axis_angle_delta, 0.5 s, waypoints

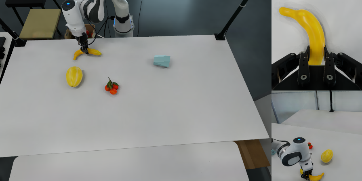R 408 -212 20, 1 0 -100, -99 -12 -1, 34. Camera 1104 154 856, -43 0 -90, -5 100 2

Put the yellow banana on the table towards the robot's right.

position: 0.1 -0.1 1.1; rotation: -0.11 0.73 0.68 0.6; gripper: 0.0
